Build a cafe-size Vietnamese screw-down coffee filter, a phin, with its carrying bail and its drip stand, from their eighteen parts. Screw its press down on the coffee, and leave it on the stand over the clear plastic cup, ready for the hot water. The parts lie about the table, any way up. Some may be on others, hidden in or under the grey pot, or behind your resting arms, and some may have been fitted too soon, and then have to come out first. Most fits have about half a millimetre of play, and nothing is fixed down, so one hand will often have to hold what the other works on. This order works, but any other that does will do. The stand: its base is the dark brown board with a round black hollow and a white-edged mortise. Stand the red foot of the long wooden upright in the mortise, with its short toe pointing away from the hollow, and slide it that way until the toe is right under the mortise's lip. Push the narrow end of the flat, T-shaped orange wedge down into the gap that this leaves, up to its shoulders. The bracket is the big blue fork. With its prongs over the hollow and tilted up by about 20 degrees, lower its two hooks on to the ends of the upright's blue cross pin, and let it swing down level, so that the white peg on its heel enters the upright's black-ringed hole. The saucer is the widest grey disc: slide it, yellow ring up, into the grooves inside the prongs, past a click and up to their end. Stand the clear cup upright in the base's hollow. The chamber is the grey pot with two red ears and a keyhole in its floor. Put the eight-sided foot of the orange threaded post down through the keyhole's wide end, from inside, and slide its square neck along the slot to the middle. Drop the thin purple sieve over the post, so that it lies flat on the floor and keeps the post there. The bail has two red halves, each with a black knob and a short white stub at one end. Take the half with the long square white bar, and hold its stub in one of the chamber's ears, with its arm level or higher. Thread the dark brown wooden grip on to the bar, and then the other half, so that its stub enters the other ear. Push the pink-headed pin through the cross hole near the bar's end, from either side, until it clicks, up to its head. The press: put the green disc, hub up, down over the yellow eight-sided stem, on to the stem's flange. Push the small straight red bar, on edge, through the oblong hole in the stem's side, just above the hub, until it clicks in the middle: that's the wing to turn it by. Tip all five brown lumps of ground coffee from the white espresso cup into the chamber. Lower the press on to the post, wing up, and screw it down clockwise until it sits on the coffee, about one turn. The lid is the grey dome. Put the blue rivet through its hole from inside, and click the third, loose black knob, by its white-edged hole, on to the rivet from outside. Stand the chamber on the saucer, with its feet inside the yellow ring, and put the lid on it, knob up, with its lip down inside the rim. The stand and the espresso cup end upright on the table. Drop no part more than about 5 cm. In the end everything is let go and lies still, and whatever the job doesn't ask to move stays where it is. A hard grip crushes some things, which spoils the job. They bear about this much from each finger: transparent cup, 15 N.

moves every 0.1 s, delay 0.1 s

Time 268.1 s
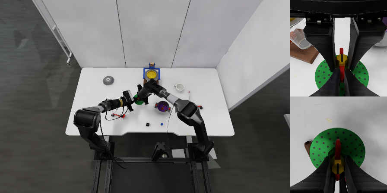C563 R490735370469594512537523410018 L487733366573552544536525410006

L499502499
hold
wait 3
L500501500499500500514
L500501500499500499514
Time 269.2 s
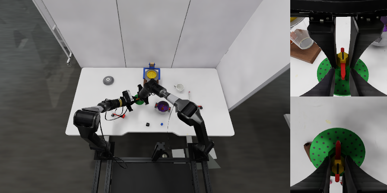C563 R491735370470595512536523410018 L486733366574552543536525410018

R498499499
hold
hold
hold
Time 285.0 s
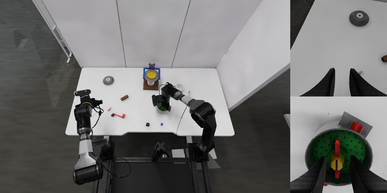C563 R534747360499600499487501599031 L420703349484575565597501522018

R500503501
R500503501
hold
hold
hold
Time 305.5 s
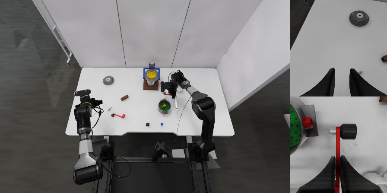C563 R547747381496600500497500600005 L420703349484575565597501522018

R491505490500496503495
R492498496502498503495
R491492500503499504495
R492490500502499503495
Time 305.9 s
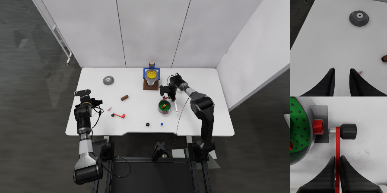C563 R547751379496600498495502600005 L420703349484575565597501522018

R492490501502499503495
R492490501502499503495
R493491501502499503495
R495493501
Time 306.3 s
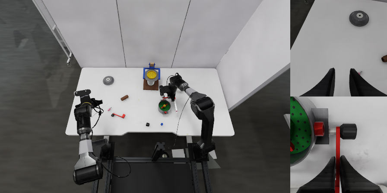C563 R545749379494600499494501600005 L420703349484575565597501522018

R497496501
R499498501
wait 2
R501500500
R503500499499501501495
R502500499
R502501498
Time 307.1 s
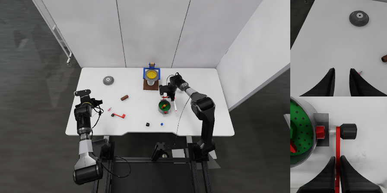C563 R544748379492600500494500600005 L420703349484575565597501522018

R502501499
R503501499
R503501499
R503501499
R502502499
R502502499
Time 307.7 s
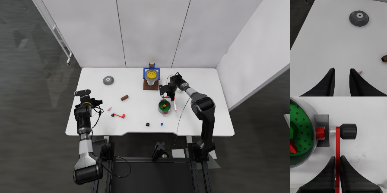C563 R544748379492600500494500600005 L420703349484575565597501522018

R501502499
R501501499
hold
hold
R500501499
R500500498500499499495
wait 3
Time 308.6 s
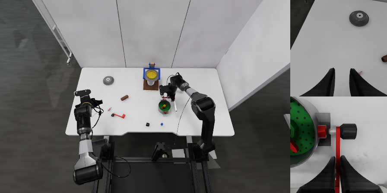C563 R545748378492600499494501600005 L420703349484575565597501522018

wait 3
R500500499
R500500498
R500500496
R500500494
R500500492
R500501492
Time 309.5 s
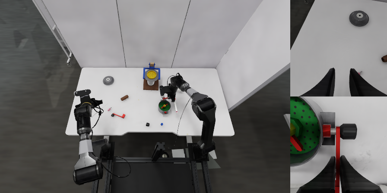C563 R545748376493600498494501600005 L420703349484575565597501522018

R499500495
R498500499
R498500500
R498500500
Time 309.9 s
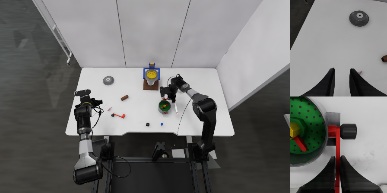C563 R545748375493600499494501600005 L420703349484575565597501522018

hold
hold
hold
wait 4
L509509512495510501524
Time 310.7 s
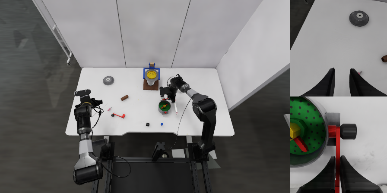C563 R545748375493600499494501600005 L420703349484575565597501522018

L518518523490520501524
L529530536486532502513
L537538543484539501500
L542545545486543500500
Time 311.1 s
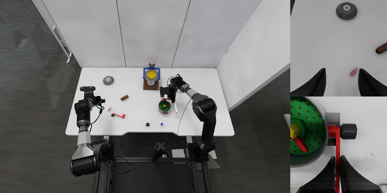C563 R545748375493600499494501600005 L427710358500583556600504494042

L544548546488545499500
L545552543492544497500
L546554541495542496500
L544555535498539495500
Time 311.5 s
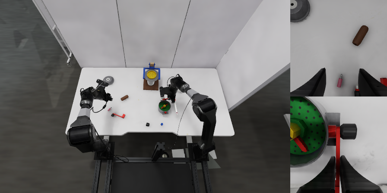C563 R545748375493600499494501600005 L441728371526589537585497447042

L542555530499536494500
L536549523501529494500
L531543517501523495500
L523533512502515497500
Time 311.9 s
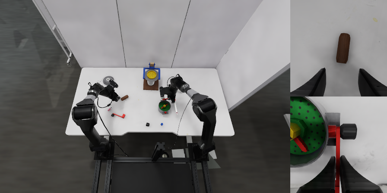C563 R545748375493600499494501600005 L453745378543587523561491421042

L517525509502509498500
L510515505501504499500
L506507503
L504503501
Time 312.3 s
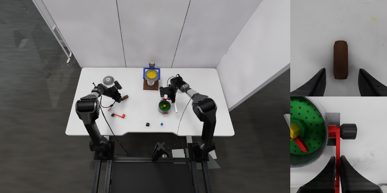C563 R545748375493600499494501600005 L456751381545587521555492417042

L503502500
L503502500
L503502500
L502502500
hold
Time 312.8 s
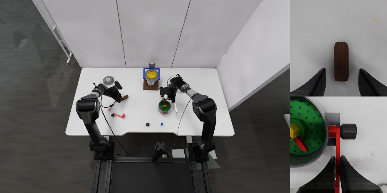C563 R545748375493600499494501600005 L457751381546586521554491417042

hold
hold
hold
L501509499
L502518499501499501500
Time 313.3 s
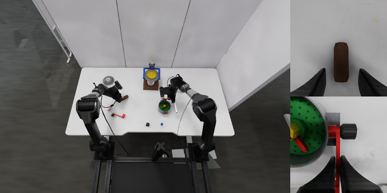C563 R545748375493600499494501600005 L457752381546586521554491416042

L505522501
L507523501
L505515500
L503508498
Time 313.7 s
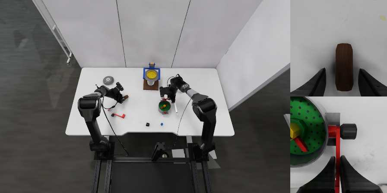C563 R545748375493600499494501600005 L459758382545586523555494417042

L501503497
L500502496
L500502496
L500502496
L500502497
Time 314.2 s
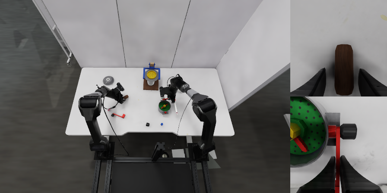C563 R545748375493600499494501600005 L459758382545586523555493417042

L500502498
hold
hold
L500500499500500500495
L500500499500500500495
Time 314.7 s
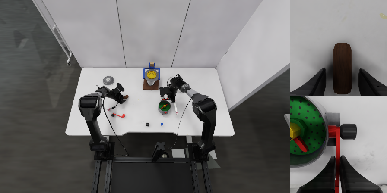C563 R545748375493600499494501600005 L459759381545587522555493417040

L500500500500500500495
L500499500500500500495
L500499501500500500495
L500499501500500500495
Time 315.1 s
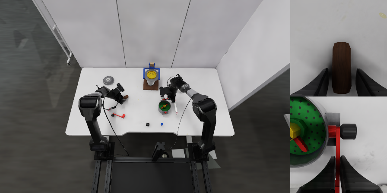C563 R545748375493600499494501600005 L459759381545587522555493417033

L500499501500500500495
L500499501500500500495
L500499501501500500495
L500499500500500500495
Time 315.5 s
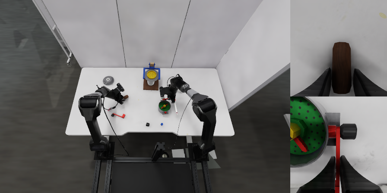C563 R545748375493600499494501600005 L459759381545587522555493417027

L500500500500500500495
L500500501500500500495
L500500500500500500495
L500500500500500500495
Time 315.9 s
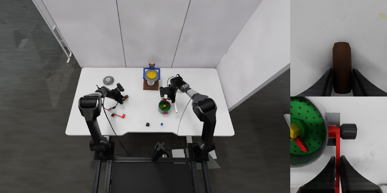C563 R545748375493600499494501600005 L459759381545587522555493417024

L500500500500500500508
hold
hold
hold
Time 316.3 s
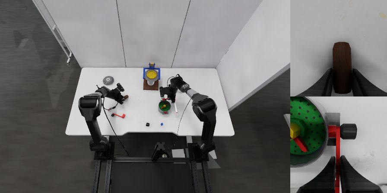C563 R545748375493600499494501600005 L459759381545587522555493417024

L500486500
L500473499
L515463491492490493500
L531458484484480485500
L546464475475470478500
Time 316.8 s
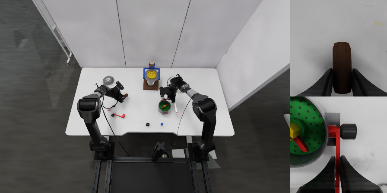C563 R545748375493600499494501600005 L462750380547586522563485423024

L553470471469466475500
L554476468464465474500
L554480466461465474500
L551485466458466476500
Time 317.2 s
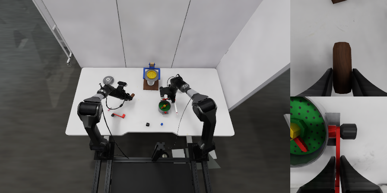C563 R545748375493600499494501600005 L479742372561578513576447463024

L549488466457467478500
L546492466454469481500
L544495466453471483500
L541499467451473486500
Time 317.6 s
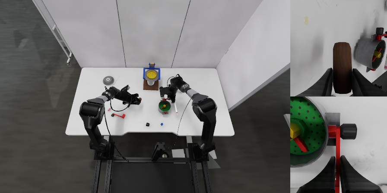C563 R545748375493600499494501600005 L493739362573569503567429522024

L539504467448474488500
L536508467447475491500
L535510467446476492500
L531511469449478495500
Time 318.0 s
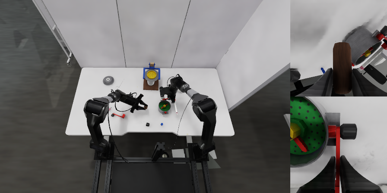C563 R545748375493600499494501600005 L505741353580560489547451574024

L529511471451480496500
L523514476460485497500
L518516481467488498500
L510518487480493498500
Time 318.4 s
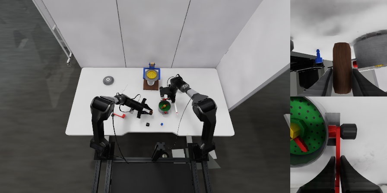C563 R545748375493600499494501600005 L513747346583552480529489595024

L505518492489497499500
L502511494495499498500
L501504495498500498500
L501500496
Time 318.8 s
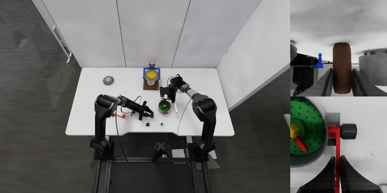C563 R545748375493600499494501600005 L514751345584550479525497597024

L501500495
L501500495
L500500495
L500500495
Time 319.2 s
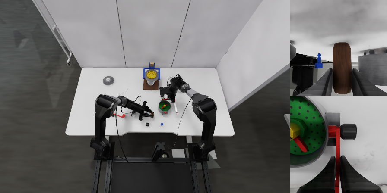C563 R545748375493600499494501600005 L514751345584550480525497597024

L500500496
L500500498
hold
hold
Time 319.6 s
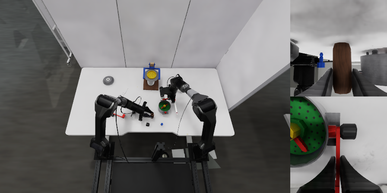C563 R545748375493600499494501600005 L514751344585549479526498597024

L500499500499500500515
L500499500500500500515
L500500500500500500509
hold
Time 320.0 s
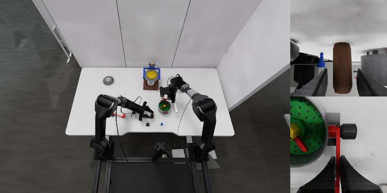C563 R545748375493600499494501600005 L514751344585549479526498597038

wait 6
L489494503500500500505
L477488505500500500505
L472482504500502508500
L472478502501503516500
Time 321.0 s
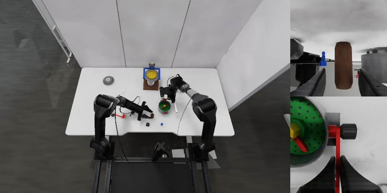C563 R545748375493600499494501600005 L509749345584550478526499597042

L484481503504502520500
L494487507507501522500
L505498509507498516500
L510505508506497510500
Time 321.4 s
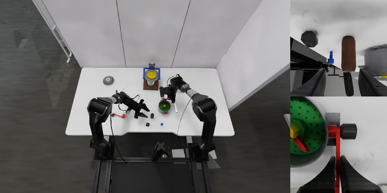C563 R545748375493600499494501600005 L506744344571566476531502595042

L508505508504497505500
L504502509504498502500
L502500509503498501500
L500501508503498501500
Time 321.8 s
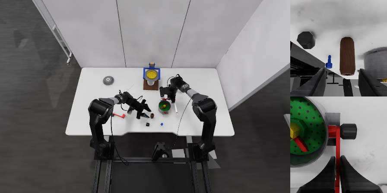C563 R545748375493600499494501600005 L508745344569569477530501595042

L500500508503498501500
L500500508503498501500
L500500507
L500500505
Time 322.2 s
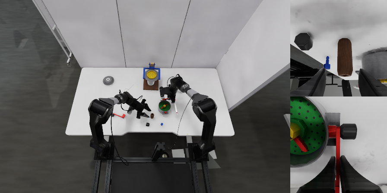C563 R545748375493600499494501600005 L508746345569570479529500596042

L500500502
hold
hold
hold
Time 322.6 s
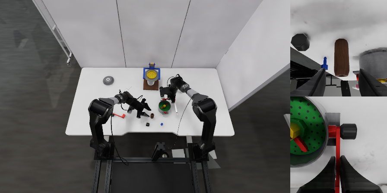C563 R545748375493600499494501600005 L508746346569570480529499596042

L501503498498501497500
L502507496496502493500
L502509496495503490500
L502509495494503487500
L502507496495502486500
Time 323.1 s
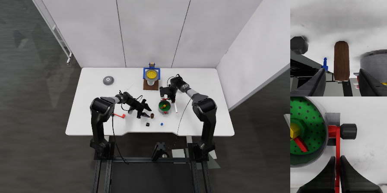C563 R545748375493600499494501600005 L509749346573564477530500595042

L502506496495501485500
L504505497496500486500
L507505497497500487500
L512506495498500491500
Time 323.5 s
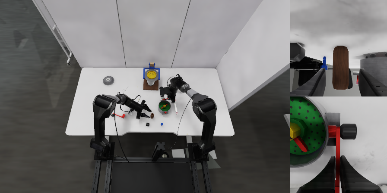C563 R545748375493600499494501600005 L510752346580554475530500595042

L516507493499500494500
L512504492499500496500
L507501494
L502500496
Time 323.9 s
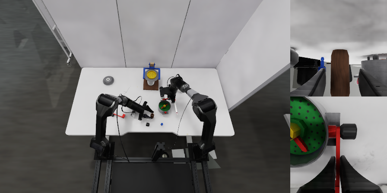C563 R545748375493600499494501600005 L514753345583550475530498595042

L501500497
L500500496
L500500496
L500500497
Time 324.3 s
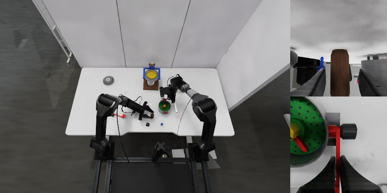C563 R545748375493600499494501600005 L514754345583550475530499596042

L500499498
L501499498
L501499498
L501499499
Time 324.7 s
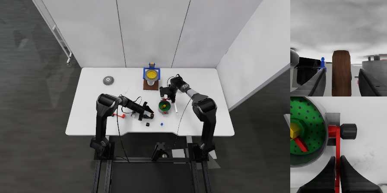C563 R545748375493600499494501600005 L514754345583550475529499596042

L500499499499501500495
L500499500500501500495
L500499500500500500495
L500500500500500500495
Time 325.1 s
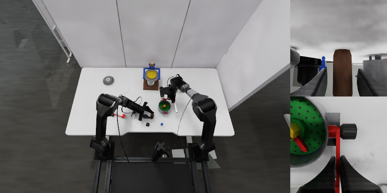C563 R545748375493600499494501600005 L514754344583549475530499595037

L500500500500500501495
L500500500500500501495
L500500500500500500495
L500500501500500500495
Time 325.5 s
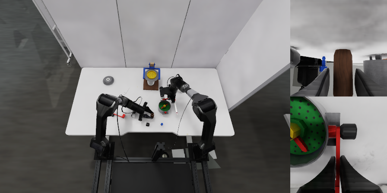C563 R545748375493600499494501600005 L514754344583549474530499595031

L500500501500500500495
L500500501500500500495
L500500501500500500495
L500500501500500500495
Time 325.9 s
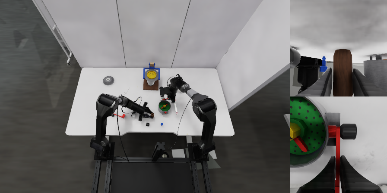C563 R545748375493600499494501600005 L514754344583549474530499595024

L500499501500500500495
L500500501500500500495
L500500501500500500495
L500500501500500500508
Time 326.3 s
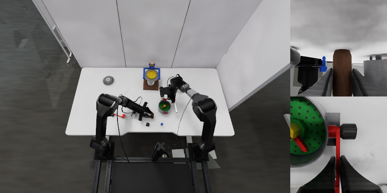C563 R545748375493600499494501600005 L514754344583549474530499595024

hold
hold
hold
L500487499
L500474499
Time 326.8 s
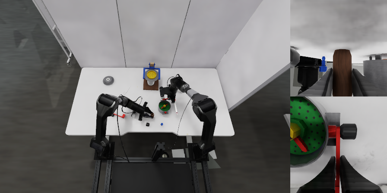C563 R545748375493600499494501600005 L514753344583549474530500595024

L505460483505512504500
L511452467510523508500
L513454454518533514500
L511458450524537519500
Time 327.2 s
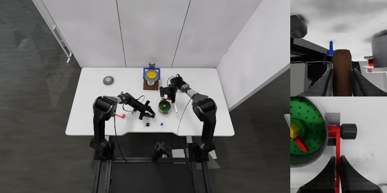C563 R545748375493600499494501600005 L517740337573558463549494587024

L507465460531535522500
L505469472536531523500
L510478489539525523500
L517485502542521523500
